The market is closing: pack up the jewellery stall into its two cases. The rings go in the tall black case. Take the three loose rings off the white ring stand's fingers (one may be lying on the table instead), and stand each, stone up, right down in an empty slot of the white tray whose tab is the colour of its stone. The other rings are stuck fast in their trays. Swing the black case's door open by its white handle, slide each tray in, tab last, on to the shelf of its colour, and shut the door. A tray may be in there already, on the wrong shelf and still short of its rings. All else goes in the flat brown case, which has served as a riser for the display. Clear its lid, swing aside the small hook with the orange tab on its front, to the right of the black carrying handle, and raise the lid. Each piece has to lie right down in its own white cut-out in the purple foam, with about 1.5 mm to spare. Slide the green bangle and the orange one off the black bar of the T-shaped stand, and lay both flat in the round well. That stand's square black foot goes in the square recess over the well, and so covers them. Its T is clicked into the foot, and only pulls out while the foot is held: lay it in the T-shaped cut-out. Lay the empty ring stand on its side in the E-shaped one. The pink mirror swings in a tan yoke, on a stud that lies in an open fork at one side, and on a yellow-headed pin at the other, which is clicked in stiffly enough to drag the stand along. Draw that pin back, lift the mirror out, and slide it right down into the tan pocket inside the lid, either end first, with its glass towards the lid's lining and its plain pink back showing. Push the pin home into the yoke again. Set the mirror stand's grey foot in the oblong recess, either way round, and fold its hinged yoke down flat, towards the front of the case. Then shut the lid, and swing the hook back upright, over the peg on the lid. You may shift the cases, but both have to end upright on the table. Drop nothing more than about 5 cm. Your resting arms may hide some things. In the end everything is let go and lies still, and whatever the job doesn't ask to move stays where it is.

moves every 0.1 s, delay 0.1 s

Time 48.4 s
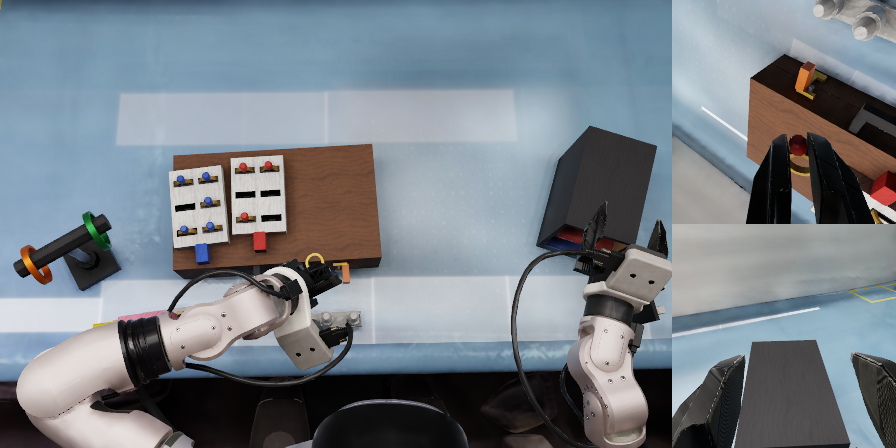C575 R592682308537509592593499463060e581695225 L500704295540583540420553471011e438661259

L496492509502486485500
L497492509502486486500
L497492509503487487500
L496492508503487487500
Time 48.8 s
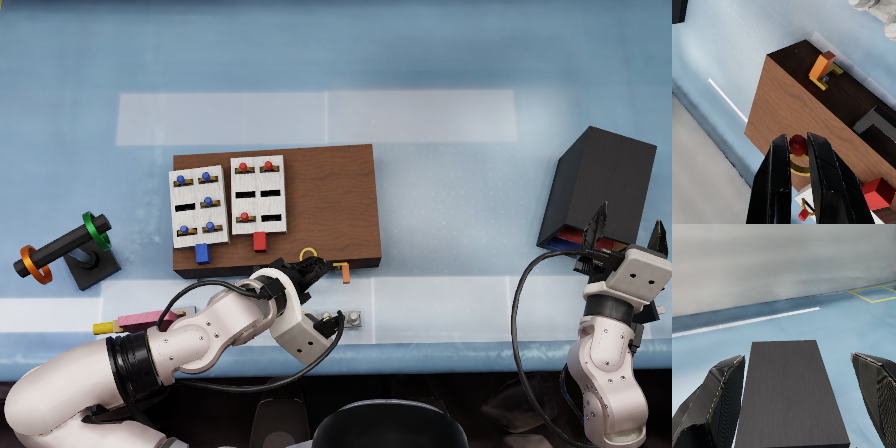C575 R592682308537509592593499463060e581695225 L499703297546575547436565459011e436661254

L494493509503486486500
L495493509503485485500e496507491
L495493509502485486500e497508493
L496491509503486487500
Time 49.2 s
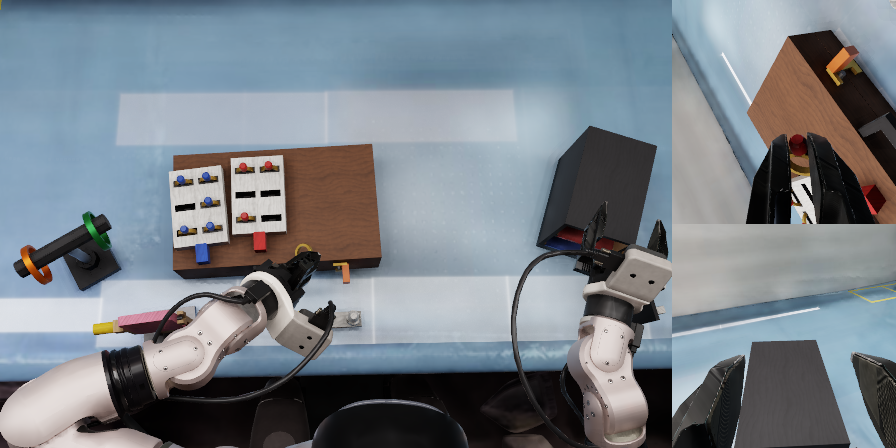C575 R592682308537509592593499463060e581695225 L497703299549567556455574450011e434663251

L496489510504487487500
L496492508503487487500
L495494508503486486500
L494494509503485486500
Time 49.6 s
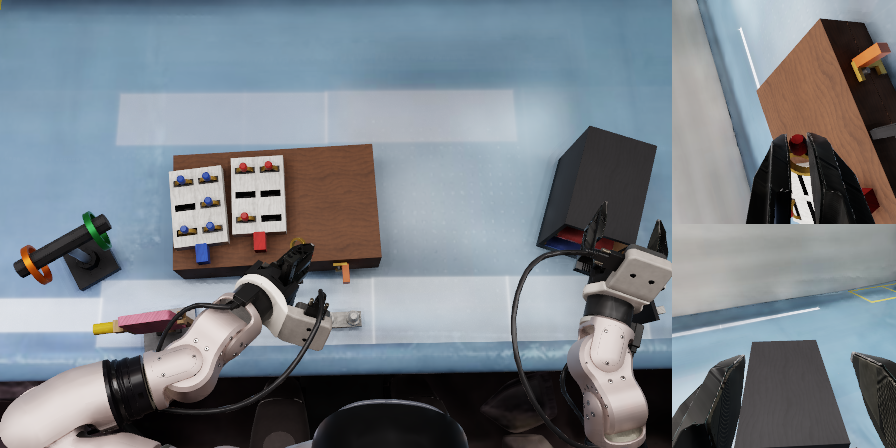C575 R592682308537509592593499463060e581695225 L496701302549558565476581446011e434665250

L495494508502485486500
L495493508503486487500
L495494507502487487500
L494495508503487487500
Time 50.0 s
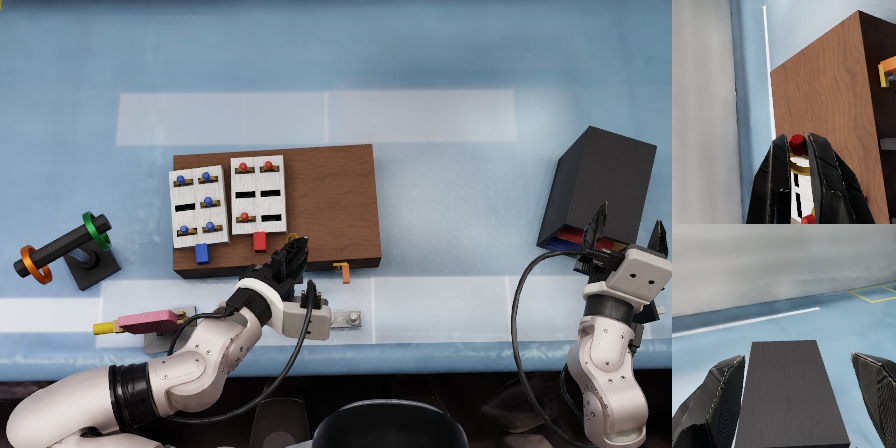C575 R592682308537509592593499463060e581695225 L494701304546550574499583444011e434669249

L494495508503486487500
L494495508503486486500
L494495508502486487500
L493495507502486487500
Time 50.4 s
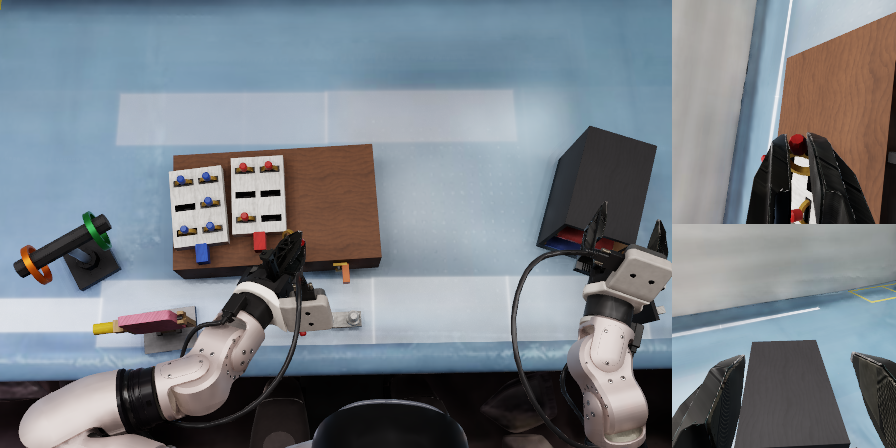C575 R592682308537509592593499463060e581695225 L493701306541542581522582447011e435675249

L493495508503486488500
L492496507503486488500
L493495508503486488500
L491496508502485487500
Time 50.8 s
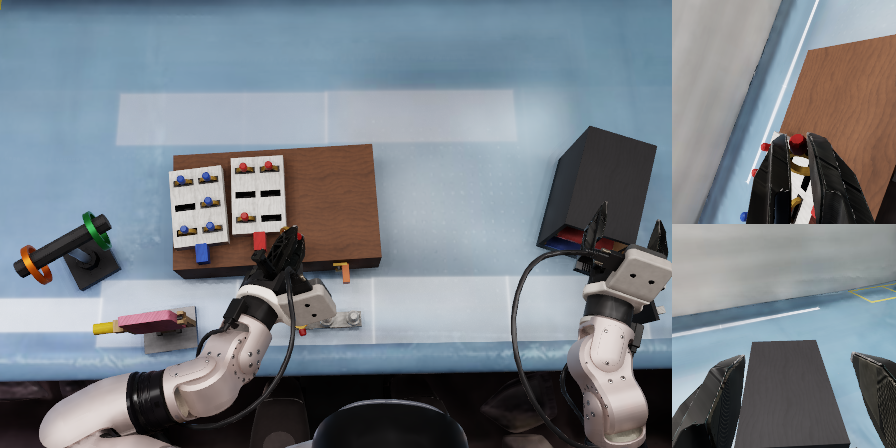C575 R592682308537509592593499463060e581695225 L492700308534535588543577453011e437682248

L491497508502485487500
L491498507502486488500
L492498507503486488500
L492498506502487489500
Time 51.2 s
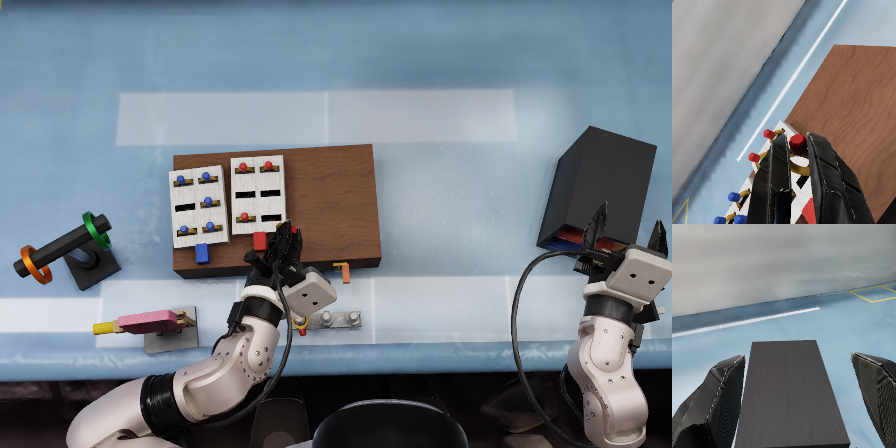C575 R592682308537509592593499463060e581695225 L490700310524529593562569462011e441690247

L492498507502486488500e511514499
L491498507502486488500e512513499
L493500506502486487500
L493500505502486486500
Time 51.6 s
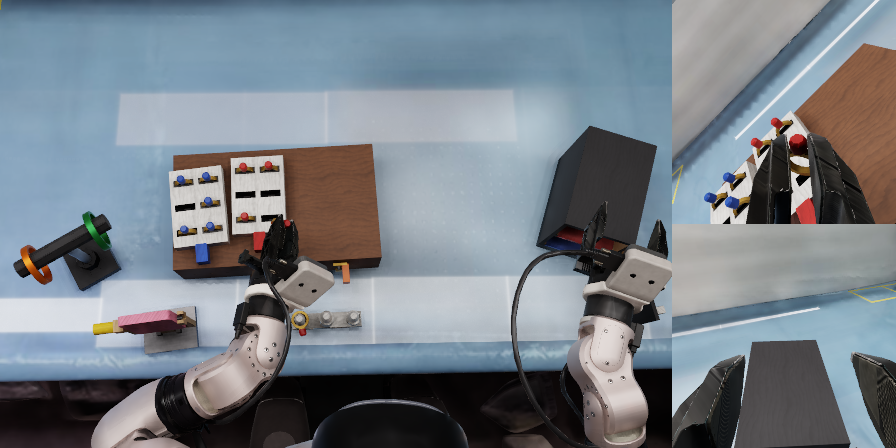C575 R592682308537509592593499463060e581695225 L488701313511525596579557477011e447696246

L493500505502487487500
L493500505502487488500
L494499505502487488500
L494500505502486487500
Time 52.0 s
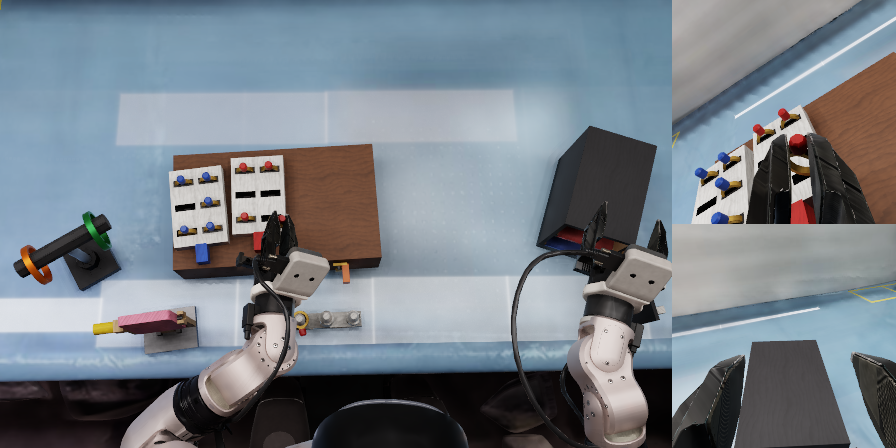C575 R592682308537509592593499463060e581695225 L486701314500523597588546489011e452701244

L493501505502486487500
L493502505502486487500
L493501505502487488500
L494501505502487488500
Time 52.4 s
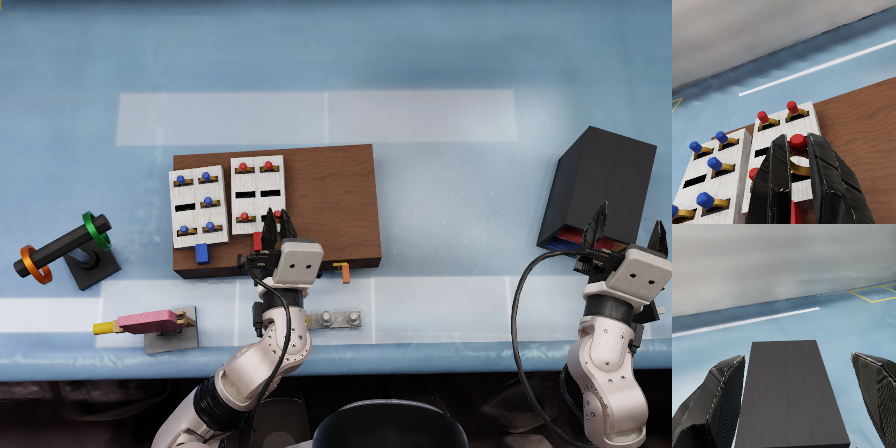C575 R592682308537509592593499463060e581695225 L485703316488524596595531505011e459705243

L494502504502488488500
L494503504502487488500
L496502503502490491500
L497502503502491492500
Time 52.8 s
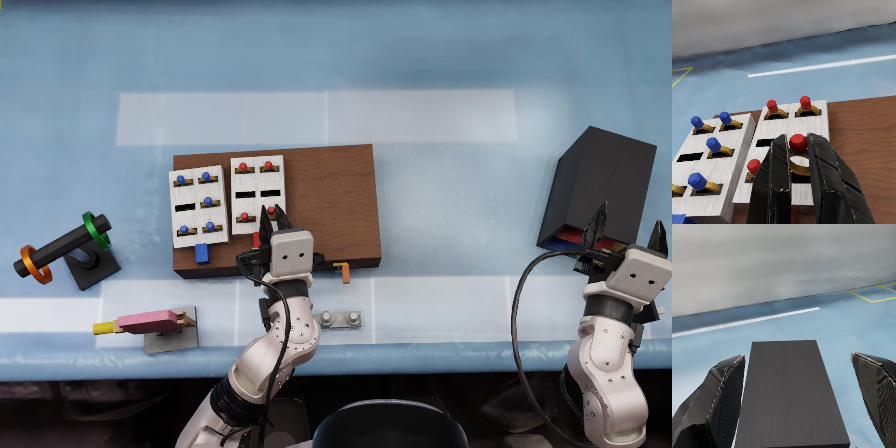C575 R592682308537509592593499463060e581695225 L482704318476526594597517520011e465708243

L498502503502491492500
L499500502502494494500
L500498501502497497500
L502496500
